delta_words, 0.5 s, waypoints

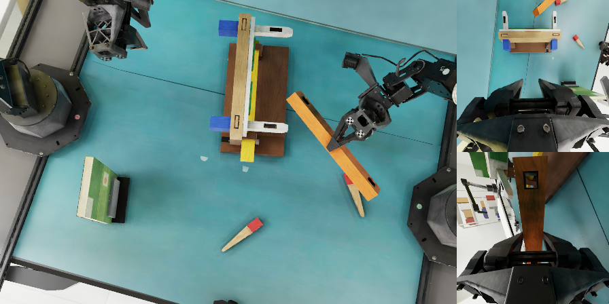R 212 868 226, -68 56 -47, 41 82 39, 44. L -143 696 375, 45 89 -4, -9 0 -100, 38. Camera 979, 0 97 23, 100 0 0

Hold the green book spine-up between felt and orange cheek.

R left 26 up 43 away 70 tipnear 12 cw 25 tipleft 22 close 44 L tipaway 0 open 1
